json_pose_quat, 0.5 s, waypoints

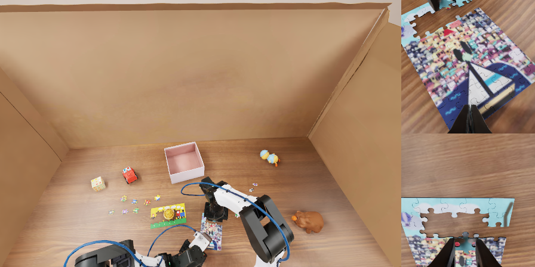R 251 -104 33, -7 3 -100, -19 -98 -1, 18. L 151 -42 16, 51 -51 -69, -71 -70 -1, 2. Camera -47 -32 909, 70 -3 -72, -6 -100 -1
{"right": {"position": [0.251, -0.104, 0.033], "rotation": [0.010, -0.995, 0.097, 0.037], "gripper": 0.018}, "left": {"position": [0.151, -0.042, 0.016], "rotation": [0.149, 0.848, -0.356, 0.365], "gripper": 0.002}}

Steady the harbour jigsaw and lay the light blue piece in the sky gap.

{"right": {"position": [0.253, -0.101, 0.039], "rotation": [0.013, -0.995, 0.092, 0.021], "gripper": 0.017}, "left": {"position": [0.150, -0.038, 0.011], "rotation": [0.142, 0.851, -0.358, 0.358], "gripper": 0.003}}
